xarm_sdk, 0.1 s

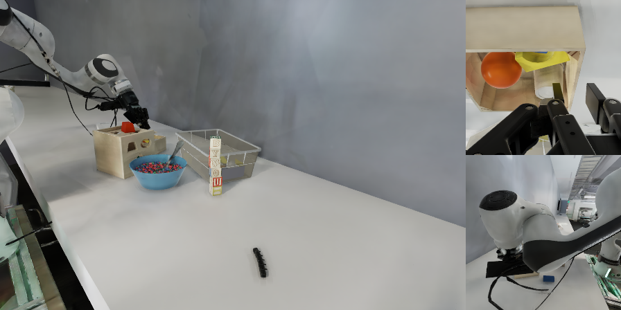R 573 317 93, 26 -51 -82, 88 47 -2, 28. Camera 55 -740 356, 68 66 -32, 71 -71 6
arm.set_servo_cartesian([572.6, 316.9, 93.5, -178.7, 35.0, 118.8])
arm.set_gripper_position(272)

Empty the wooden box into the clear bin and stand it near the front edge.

arm.set_servo_cartesian([585.0, 306.6, 68.5, -180.2, 40.8, 118.5])
arm.set_gripper_position(270)
